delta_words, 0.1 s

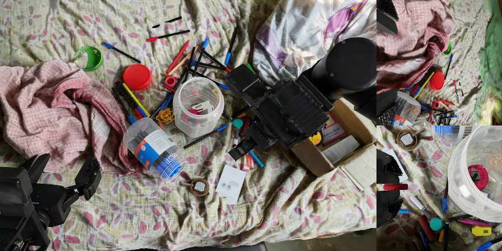R 130 652 164, -20 98 -2, 76 17 63, 10. L -249 582 137, 4 57 82, 100 1 -5, 82. Camera 753, 0 95 32, 100 0 0

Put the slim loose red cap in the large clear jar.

R left 19 up 53 away 19 tipaway 3 ccw 1 close 10
